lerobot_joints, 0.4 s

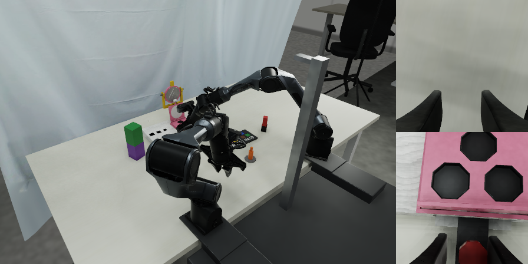R joints 21 133 -97 -33 42 70, 416 51 30, 51 1 -86, -1 -100 -2, 30. L joints -64 47 -25 -5 58 15, 58 150 105, 8 -26 -96, -95 -31 0, 30. Camera -481 634 722, 69 -48 -54, -58 -82 0
{"right_j1.pos": 20.9, "right_j2.pos": 133.1, "right_j3.pos": -96.6, "right_j4.pos": -33.0, "right_j5.pos": 42.0, "right_j6.pos": 69.9, "right_grip.pos": 30, "left_j1.pos": -63.8, "left_j2.pos": 46.8, "left_j3.pos": -24.6, "left_j4.pos": -5.2, "left_j5.pos": 57.7, "left_j6.pos": 14.9, "left_grip.pos": 30}

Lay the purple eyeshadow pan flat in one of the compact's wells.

{"right_j1.pos": 21.3, "right_j2.pos": 132.6, "right_j3.pos": -95.8, "right_j4.pos": -33.3, "right_j5.pos": 42.7, "right_j6.pos": 70.4, "right_grip.pos": 8, "left_j1.pos": -63.8, "left_j2.pos": 46.8, "left_j3.pos": -24.6, "left_j4.pos": -5.2, "left_j5.pos": 57.7, "left_j6.pos": 14.9, "left_grip.pos": 31}
